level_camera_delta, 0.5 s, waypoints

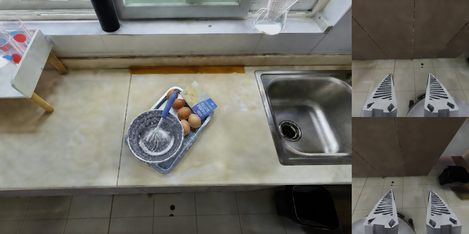R 256 785 -275, 1 85 53, 100 0 -1, 119. L -207 789 -282, -1 85 52, 100 1 0, 119. Base. Camera 560, 0 89 46, 100 0 0

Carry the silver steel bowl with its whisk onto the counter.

R485462504498493508489 L503475504503499495492
